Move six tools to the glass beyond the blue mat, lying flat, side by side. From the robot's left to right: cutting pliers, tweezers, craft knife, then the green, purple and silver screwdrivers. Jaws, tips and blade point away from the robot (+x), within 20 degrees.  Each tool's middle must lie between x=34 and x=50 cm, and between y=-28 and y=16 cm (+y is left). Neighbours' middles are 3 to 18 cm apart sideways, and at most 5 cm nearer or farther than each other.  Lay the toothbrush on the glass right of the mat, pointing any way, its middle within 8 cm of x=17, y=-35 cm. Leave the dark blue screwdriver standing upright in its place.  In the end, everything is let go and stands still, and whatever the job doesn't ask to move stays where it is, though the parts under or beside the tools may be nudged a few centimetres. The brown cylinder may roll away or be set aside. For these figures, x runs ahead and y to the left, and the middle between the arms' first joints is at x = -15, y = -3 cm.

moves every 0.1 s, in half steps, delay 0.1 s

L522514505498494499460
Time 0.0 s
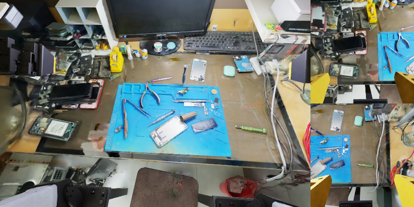C561 R583568302504587548600498496093 L427564309501587550600501495093

L546530511496490500460
L566542517496484500469
L567540523500478500488
L560536528504470500494
L536522526506472501500
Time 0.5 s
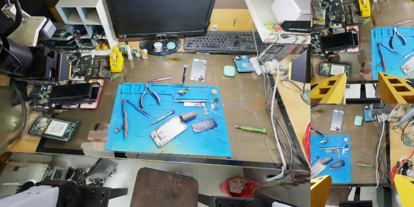C561 R583568302504587548600498496093 L441573310501590544600501496043

L537526529504470500500
L542532532504470500500
L558544532502472501500
L545536527503474499500
L544534528503472499500
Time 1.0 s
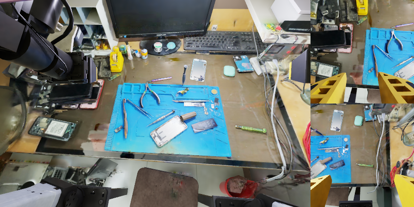C561 R583568302504587548600498496093 L453581314496591541600501508043

L546536528503472499500
L562544529503474499500
L546538525503476499500
L546538525503474499500
L548540524502474501500
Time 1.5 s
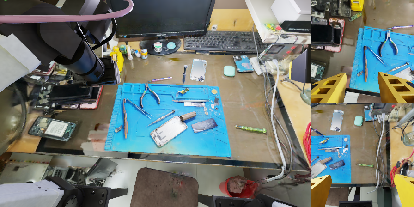C561 R583568302504587548600498496093 L463588317492592539599501517043

L561546526502474501500
L550534525504478500500
L551526528505476498500
L556520531508474498500
L569526533506474497500
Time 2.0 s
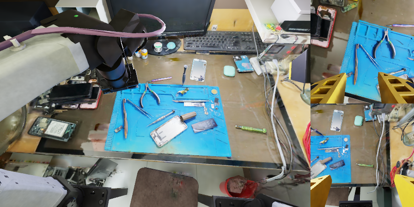C561 R583568302504587548600498496093 L475599319488593534596503527043

L554522527505480498500
L552524526505478498500
L556522526506476497500
L571530529505476498500
L557526522504480500500
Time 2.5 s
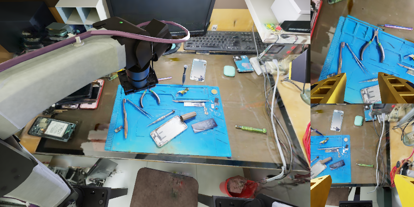C561 R583568302504587548600498496093 L489608323486594531593501537043

L553530520504480500500
L550528521503478499500
L554528522503480499500
L545534518502482501500
L531536510501484503500
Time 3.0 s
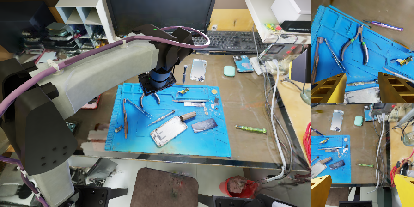C561 R583568302504587548600498496093 L499614327486594530589499545043

L520530509501486503500
L516518509503490504500
L509516509503492504500
L505516507504496502500
L502518508
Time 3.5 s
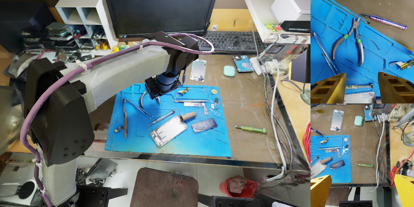C561 R583568302504587548600498496093 L502619328485595528587499549043

L501522507
L496530503501496507500
L491534500498496508500
L491534500498496508500
L489530499498498508500
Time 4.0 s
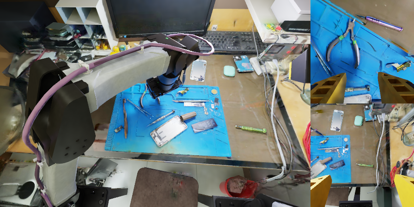C561 R583568302504587548600498496093 L503620329486595530587497549043

L489524499498498508500
L489520499498498508500
L489520499498498508500
L488518498498498508500
L488518498498498508500
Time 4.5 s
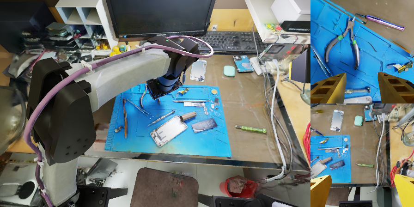C561 R583568302504587548600498496093 L503622329486595529587498549043

L489512499499498506500
L493504501
L496500500
hold
hold
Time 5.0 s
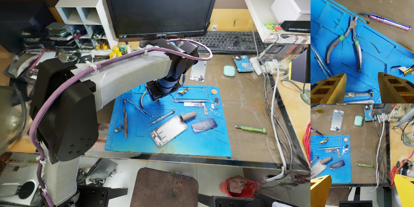C561 R583568302504587548600498496093 L502624329483594529587500550043

hold
hold
L492514507500494500481
L483526514500492500481
L480532516499490502490
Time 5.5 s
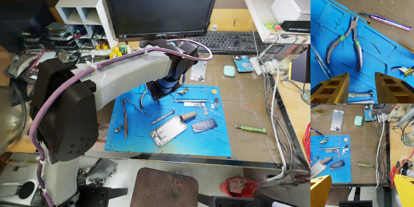C561 R583568302504587548600498496093 L501625329482594528586501551024

L481532519500490500500
L489526517501492498500
L496520511
L501518510
L501518507
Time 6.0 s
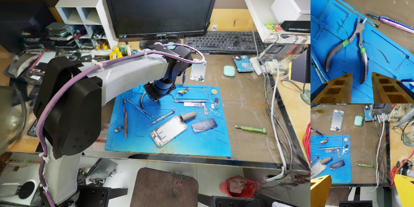C561 R583568302504587548600498496093 L498630331480594527584502555024

L499520506
L499520506501498498500
L501514507
L501508507
L501504507
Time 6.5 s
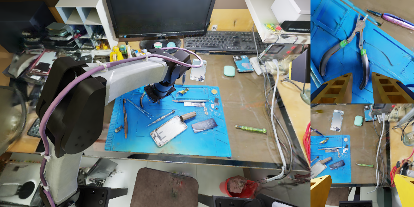C561 R583568302504587548600498496093 L498633331480594527584502555024

L500502504
L498502504
hold
hold
hold
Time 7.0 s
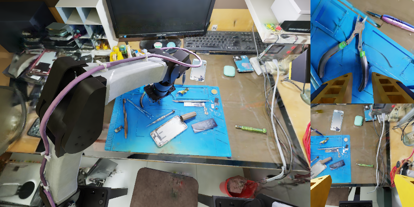C561 R583568302504587548600498496093 L498633332481594527583501556024

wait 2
L501508498
L501514498
L503512499
L502512501
L504512502
L504510502
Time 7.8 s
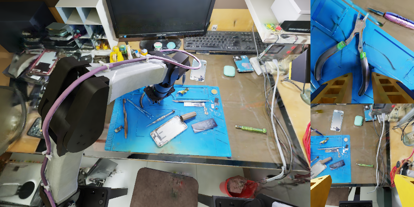C561 R583568302504587548600498496093 L498636332481594527583501556024

L502510501
L502510501
L503506499
L502502501
L502500501
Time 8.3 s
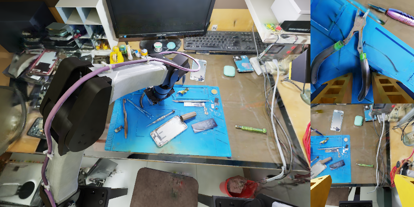C561 R583568302504587548600498496093 L498638332481594527583501556024

hold
L503500499500500500495
L502500501500500500495
L503500499500500500490
L502500501500500500490
L503500499500500500492
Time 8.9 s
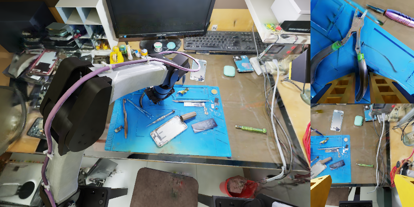C561 R583568302504587548600498496093 L498638332481594528583500556012

L501500498500500500494
L501500498500500500495
L500500500500500500495
L500500500500500500505
hold
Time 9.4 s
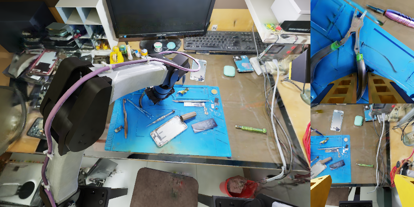C561 R583568302504587548600498496093 L498638332481594528583500556011

hold
hold
R487508502500490500460 L500476500
R477514504500480500460 L500450500
R458526507498466499469 L499424502
